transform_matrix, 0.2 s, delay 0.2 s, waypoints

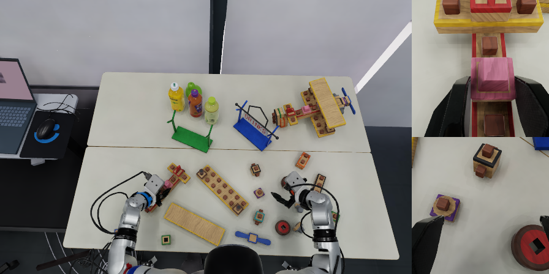R 326 -205 78, 54 53 -65, 70 -71 -1, 81. L 327 219 46, 59 -50 -63, -64 -77 0, 31. Camera 41 49 1048, 44 2 -90, 2 -100 -2
right matrix: 0.468 0.703 0.536 0.326 0.457 -0.711 0.534 -0.205 0.756 -0.005 -0.654 0.078; gripper: 0.081
left matrix: 0.491 -0.637 0.594 0.327 -0.401 -0.771 -0.495 0.219 0.774 0.005 -0.634 0.046; gripper: 0.031

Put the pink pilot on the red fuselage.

right matrix: 0.455 0.710 0.537 0.326 0.456 -0.704 0.545 -0.205 0.765 -0.003 -0.644 0.078
left matrix: 0.503 -0.633 0.589 0.325 -0.400 -0.774 -0.491 0.219 0.766 0.012 -0.642 0.044; gripper: 0.049
